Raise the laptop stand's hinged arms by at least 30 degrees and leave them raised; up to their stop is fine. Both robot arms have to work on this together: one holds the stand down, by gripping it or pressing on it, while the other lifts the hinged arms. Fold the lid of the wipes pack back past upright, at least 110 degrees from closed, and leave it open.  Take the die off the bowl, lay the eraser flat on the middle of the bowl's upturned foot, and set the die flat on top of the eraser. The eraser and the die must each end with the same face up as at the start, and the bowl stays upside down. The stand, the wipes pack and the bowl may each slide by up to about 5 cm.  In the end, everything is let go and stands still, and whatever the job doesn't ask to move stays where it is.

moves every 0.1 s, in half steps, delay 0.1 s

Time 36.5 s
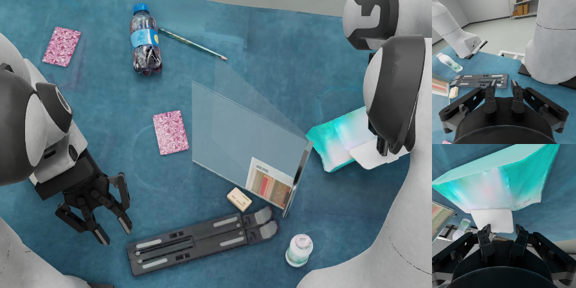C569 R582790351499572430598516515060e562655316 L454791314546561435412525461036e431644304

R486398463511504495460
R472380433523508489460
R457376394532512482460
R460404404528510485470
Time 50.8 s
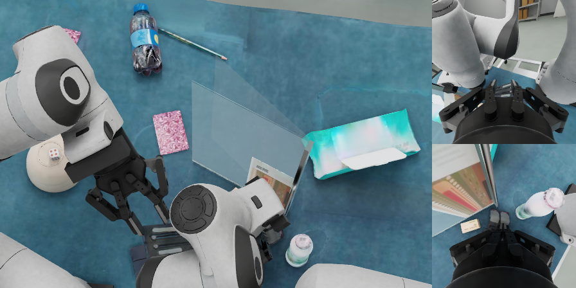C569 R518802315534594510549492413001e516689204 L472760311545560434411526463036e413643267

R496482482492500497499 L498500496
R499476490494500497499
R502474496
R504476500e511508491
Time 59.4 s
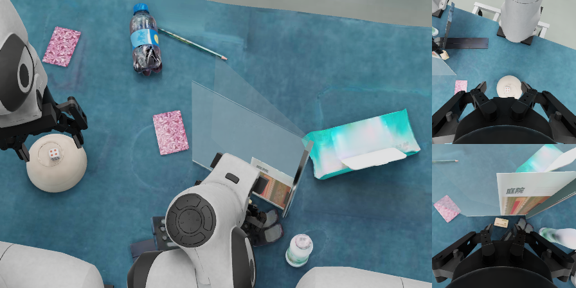C569 R508795330522591534586499448052e518704198 L427775347513594468403505476085e421641273

R495508507 L483506526503498508500
R496504502 L483506528503498508500
L483506528503496508500
L487504524503496508500
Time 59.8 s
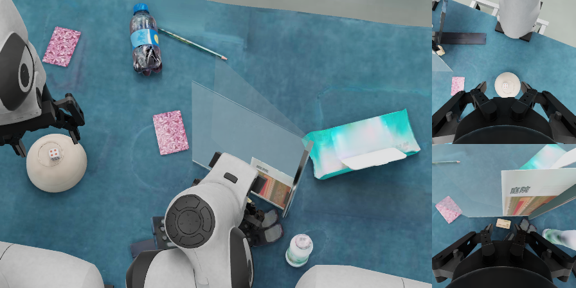C569 R507796331522591536586500448052e517705199 L425776349510595470403503475085e421641275

L490502519501498506500
R500500496 L494500515
L493500513
R502500496 L495500513
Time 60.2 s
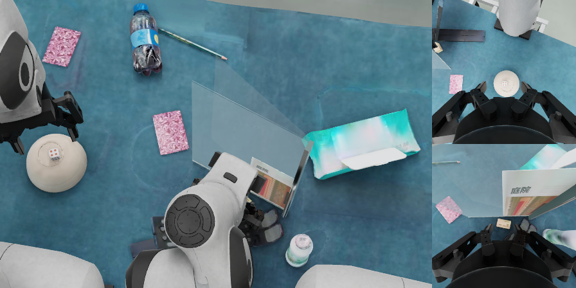C569 R507796331522591536586500448052e516705199 L424777350509595471403501475085e422641276

L495500513
L495500511
L497500506
L498500504
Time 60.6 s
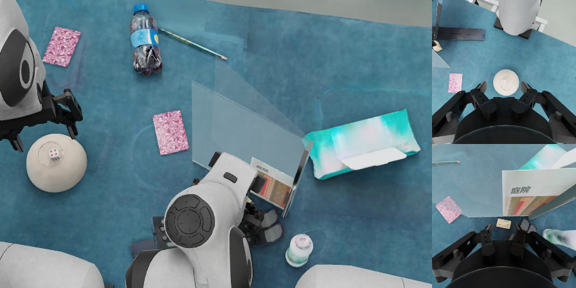C569 R507796331522591536586500448052e516705199 L424777351508595471403500474085e422641277

hold
hold
hold
hold
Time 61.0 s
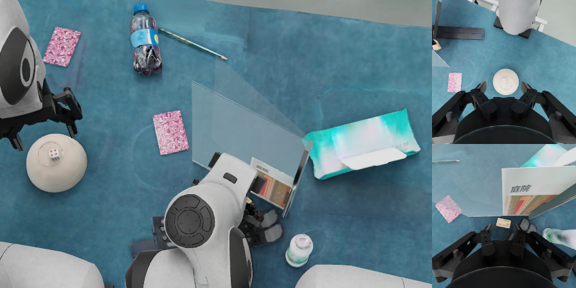C569 R506796331521591535586500448052e516704199 L424777352508595471403500474085e422641278

hold
R504510503 L500520498502494500463
R505518507 L500536498502488500463
R507522509 L500544496500486500468
R510528513 L503548492498490498477
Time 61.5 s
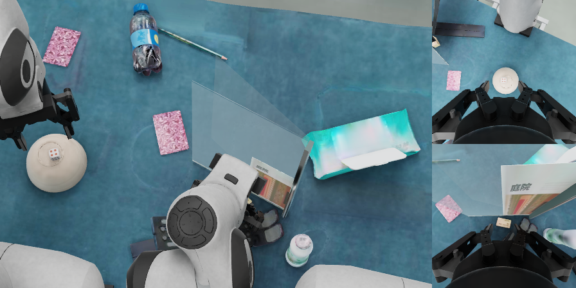C569 R506797331520591536586501449052e516705199 L423778353507596472404499472067e423641280

R510528517 L505544491498492496486
R506528517 L507540493500494496500
R502524516 L507530493500496496500
R498522516 L509526493
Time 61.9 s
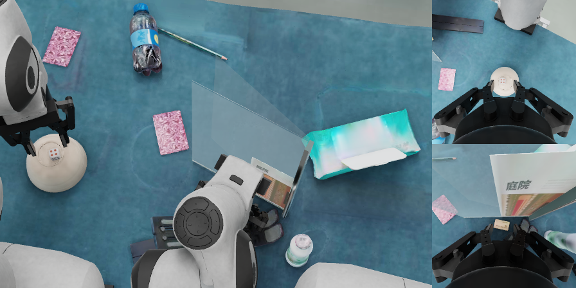C569 R509800332520591536586501449052e514706200 L422784353507596471405498469048e424641286

R496522515 L509524493501498494500
R496522517 L511524493501498494500
R496522517 L511522493501498494500
R496520517 L511522493501500494500
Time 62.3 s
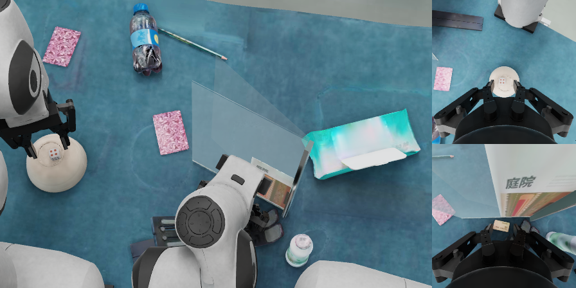C569 R509802332520591535586501449052e512706201 L422787353507596471405497468048e424641289

R496516515 L511516493501500494500
R496514515 L511510493501502494500
R497514512 L513506492501502492500
R497514512 L513504494501502492500
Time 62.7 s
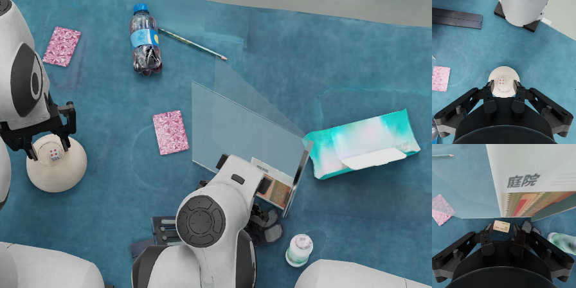C569 R509802333520591536586501449052e511706201 L422789352507596471405497468048e424641291

R497514512 L513504494501502492500
R497512510 L511504495501502494500
R499510510 L509504495
R499504506 L505504495
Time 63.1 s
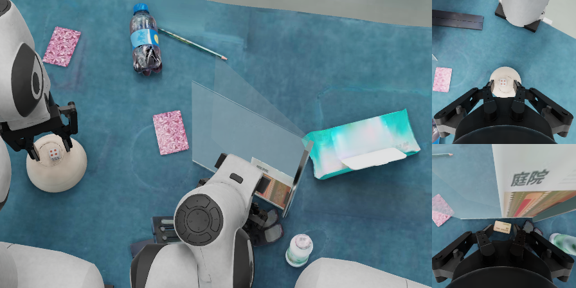C569 R509804333521591535586501448052e510707202 L423789352508595471405499468048e424641291

L503502496
hold
R502496498
R503498496
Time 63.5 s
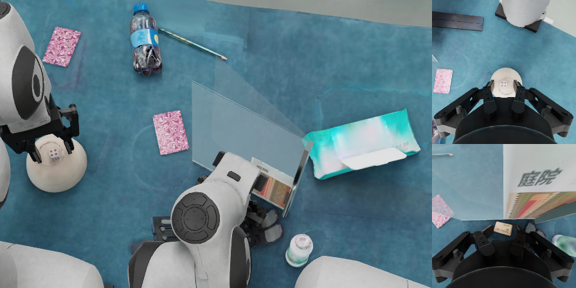C569 R508804335521591536586500448052e508709203 L423790351509595471405500469048e424641291

R501498494
R501498494
R501498494
R501498494
R501498494
